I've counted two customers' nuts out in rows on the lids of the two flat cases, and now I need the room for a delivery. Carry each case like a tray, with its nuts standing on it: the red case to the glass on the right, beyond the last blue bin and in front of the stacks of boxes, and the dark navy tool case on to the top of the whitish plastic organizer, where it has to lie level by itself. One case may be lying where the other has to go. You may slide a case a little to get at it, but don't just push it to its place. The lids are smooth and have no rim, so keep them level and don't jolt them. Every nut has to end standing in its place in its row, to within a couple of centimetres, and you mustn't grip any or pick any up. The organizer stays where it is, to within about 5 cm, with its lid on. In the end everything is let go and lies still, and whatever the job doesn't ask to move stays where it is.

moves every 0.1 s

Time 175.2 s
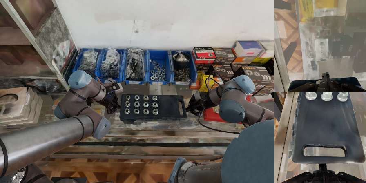C558 R568678332458591507503493600000 L475678334540591506502492600000

R472500500 L477497498
R472500500 L477497498
R472500500500499501500 L477497498
R472499500 L477498499
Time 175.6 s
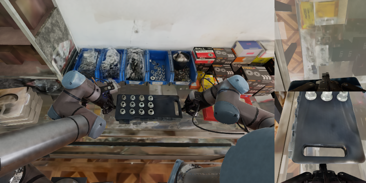C558 R562678332458591507503493600000 L469677334540591507502492600000

R473499501 L478498499
R473499501 L478498499
R473499501 L478498499
R472500501 L478498499
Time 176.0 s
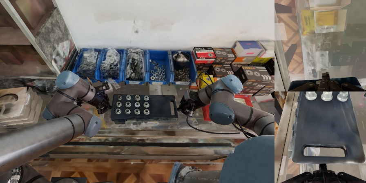C558 R556678332458591507503493600000 L463678334540591507502492600000

R472500501 L477498499
R472500500 L477498498
R472500500 L477498498
R472500500500499501500 L477498498
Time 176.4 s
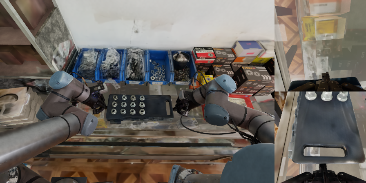C558 R550678332458591507503493600000 L457678334540591507502492600000

R473500500 L478498499500499499500
R473500501 L478498499
R473500501 L478498499
R472500501 L478498499
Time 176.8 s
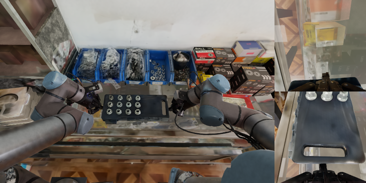C558 R544678332458591507502493600000 L451678334540591507501492600000

R472500501 L477498498
R472500501 L477498498
R472500501 L477498498
R472500501 L477498499
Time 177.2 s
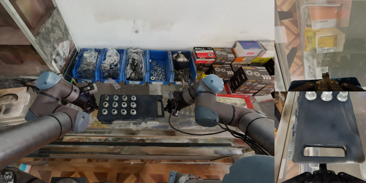C558 R538678332458591507502493600000 L445678334540591507501492600000

R473499501 L478498499
R473499501501499501500 L478498499
R473499502 L478498499
R473498502 L478497500
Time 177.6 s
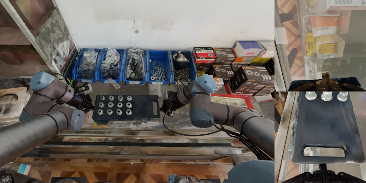C558 R533678332458591507502493600000 L440678333540591507501492600000

R473498502 L478497500
R473498502 L478497500
R473497502 L478496500
R473497502 L478496499
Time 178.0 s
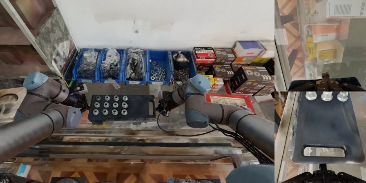C558 R527678332458591507501493600000 L434678333540591507501492600000

R473497503 L478496499501499499500
R473496503500499501500 L478495499
R473495503 L478494500
R473495502 L478494500
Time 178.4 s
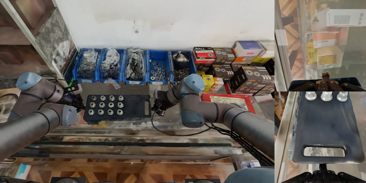C558 R521677332458591507501493600000 L428677333540591508500492600000

R473494502 L478493500
R473494502 L478493500
R474493502 L478492500
R474492502 L479491500
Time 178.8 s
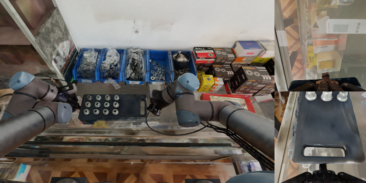C558 R515676332458591506501493600000 L422676333540591508500492600000

R474492502 L479491500
R474491502 L479491500
R474491502 L479490500
R474490503501499500500 L479490499
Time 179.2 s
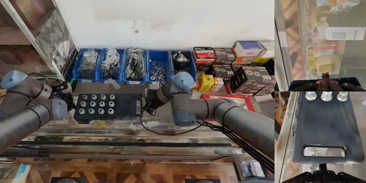C558 R509675332458591506501493600000 L416675333540591508500492600000

R475490503 L479489499
R475489503 L480488499
R475489502 L480488500
R475488502 L480487500
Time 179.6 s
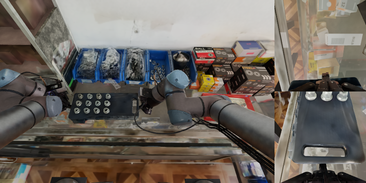C558 R504673332458591506500493600000 L411672333540591508500492600000

R475487502 L480487500
R476486502 L481486500
R476486502 L481486500500499499500
R475484502 L479484499
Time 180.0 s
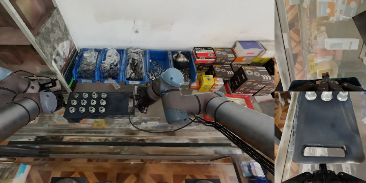C558 R499670333459591507500493600000 L406670333540591508500492600000

R473483502 L478482499
R468479502500499501500 L473479499
R464476502 L469476499
R461473502 L466473500
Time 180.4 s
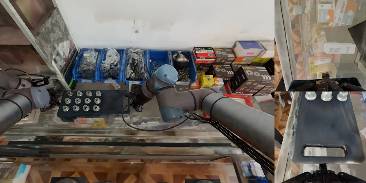C558 R492665333458591506500493600000 L399665333540591508499492600000

R459472502 L464471499
R458471502 L463470499
R457470502 L462470499
R457470502500499500500 L462470499
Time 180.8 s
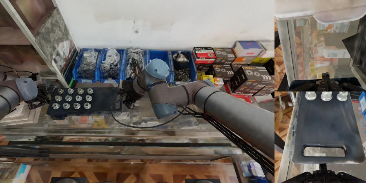C558 R483659333458591506500493600000 L390659332540591508499492600000

R457469502 L462470499
R457470502 L462470499
R457470502 L462471499
R461472502 L466474499500499499500
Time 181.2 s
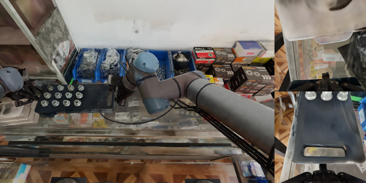C558 R473652333459591506499493600000 L380652333540591508499491600000

R464475501 L469477499
R471480501 L476482499
R478484501500499501500 L482486499
R485489501 L489491499
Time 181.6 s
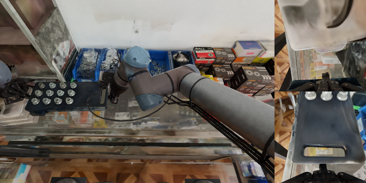C558 R467648334459591506499493600000 L374647332540591509498491600000

R490493501 L495494499
R493495501 L498497499
R495497501 L500498499
R495497500
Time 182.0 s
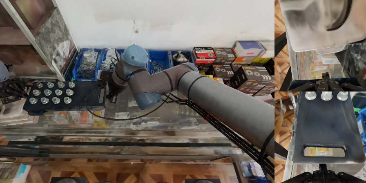C558 R466647334459591505499494600000 L373646332540591509498491600000

R496497500
R496497500
R496497501
R494497501 L499499500
R491497501 L496499500
R486498501 L491499500
R481498501 L486499500
R477498501 L482500500
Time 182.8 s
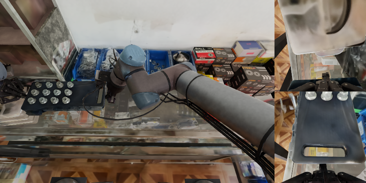C558 R463647333459591505499494600000 L370646332540591509498491600000

R474497502 L480500499
R473497502 L478500499
R472497502 L477500499
R472497502 L477499499
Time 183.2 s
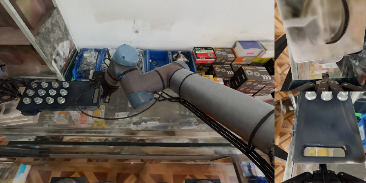C558 R458647334459591505499494600000 L365646332540591509498491600000

R471497502 L477499500
R471498502 L477499500
R471498502 L477500500
R471498502 L477500499
